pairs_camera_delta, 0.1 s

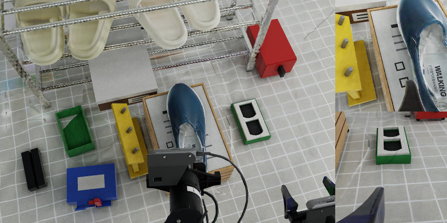R 335 183 891, -18 -65 74, 98 -18 8, 100. L 28 104 785, -3 -41 91, 100 -4 1, 39. Camera 997, 0 -44 -90

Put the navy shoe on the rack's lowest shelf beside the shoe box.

L: position x=+10 y=-3 z=-1 rotation rx=+0.8 ry=-0.6 rz=-0.3 grip=-1
